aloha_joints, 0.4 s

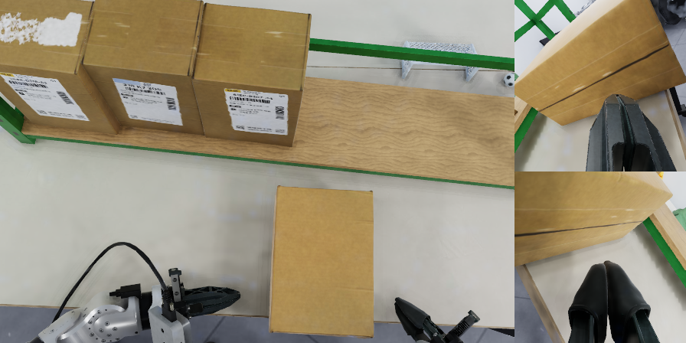R joints 16 -31 -27 -4 6 -36 61, 205 -221 59, 69 65 -33, 69 -44 57, 0. L joints -5 52 -31 -17 4 -27 -21, 186 7 58, 31 -94 -12, -78 -18 -60, 0. Camera 136 -35 827, 29 4 -96, 14 -99 0
[-0.089, 0.906, -0.545, -0.293, 0.071, -0.476, -0.365, 0.00, 0.288, -0.540, -0.479, -0.069, 0.111, -0.628, 1.064, 0.00]

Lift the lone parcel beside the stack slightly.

[-0.090, 0.886, -0.576, -0.273, 0.089, -0.494, -0.378, 0.00, 0.330, -0.529, -0.492, -0.040, 0.124, -0.683, 1.083, 0.00]
